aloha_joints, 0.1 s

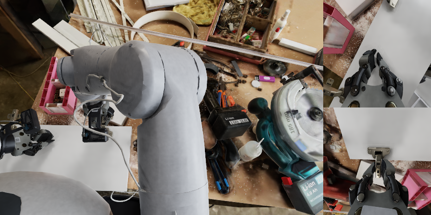R joints 35 -99 -51 -82 -92 -40 -45, 339 17 48, -21 -2 -98, -11 99 0, 16. L joints 118 -48 -98 -135 49 -35 -50, 265 187 34, 36 -57 -74, -85 -53 0, 0. Camera 102 -209 746, 41 4 -91, 9 -100 0
[2.055, -0.833, -1.716, -2.351, 0.860, -0.609, -0.868, 0.00, 0.606, -1.732, -0.882, -1.429, -1.609, -0.691, -0.783, 0.13]

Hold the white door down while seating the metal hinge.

[2.056, -0.832, -1.714, -2.350, 0.861, -0.607, -0.872, 0.00, 0.605, -1.744, -0.894, -1.425, -1.600, -0.684, -0.780, 0.00]
